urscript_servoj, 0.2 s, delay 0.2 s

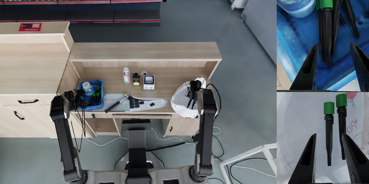R joints -7 139 -88 -1 -12 20, 526 -436 100, 48 -26 -83, -50 -87 -2, 34. L joints 13 140 -77 -16 -27 31, 516 389 91, 60 -30 -74, -45 -89 0, 44. Camera -114 -12 1153, 55 0 -83, -3 -100 -2
servoj([-0.1237, 2.4282, -1.5330, -0.0207, -0.2043, 0.3493]) # right
rq_move(173) # right
servoj([0.2341, 2.4494, -1.3401, -0.2853, -0.4796, 0.5397]) # left
rq_move(150) # left

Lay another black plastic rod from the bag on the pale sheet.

servoj([-0.1304, 2.4445, -1.5384, -0.0283, -0.2060, 0.3339]) # right
rq_move(172) # right
servoj([0.2330, 2.4447, -1.3274, -0.2930, -0.4739, 0.5428]) # left
rq_move(147) # left
